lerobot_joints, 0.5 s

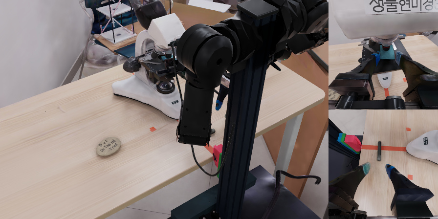R joints 24 52 -73 78 6 37 16, 171 -92 71, -4 71 -70, 100 5 0, 40. L joints 0 -5 41 97 -1 30 19, 341 -11 209, 94 -19 -29, -20 -98 0, 37. Camera -564 646 953, 63 -43 -65, -57 -82 0
{"right_j1.pos": 24.0, "right_j2.pos": 52.4, "right_j3.pos": -72.7, "right_j4.pos": 77.7, "right_j5.pos": 5.7, "right_j6.pos": 37.0, "right_j7.pos": 16.0, "right_grip.pos": 43, "left_j1.pos": -0.3, "left_j2.pos": -5.4, "left_j3.pos": 41.1, "left_j4.pos": 96.7, "left_j5.pos": -1.5, "left_j6.pos": 30.0, "left_j7.pos": 19.2, "left_grip.pos": 40}

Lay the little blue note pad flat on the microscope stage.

{"right_j1.pos": 24.0, "right_j2.pos": 52.4, "right_j3.pos": -72.7, "right_j4.pos": 77.7, "right_j5.pos": 5.7, "right_j6.pos": 37.0, "right_j7.pos": 16.0, "right_grip.pos": 43, "left_j1.pos": -0.7, "left_j2.pos": -2.4, "left_j3.pos": 39.9, "left_j4.pos": 93.9, "left_j5.pos": 0.2, "left_j6.pos": 30.6, "left_j7.pos": 18.7, "left_grip.pos": 0}
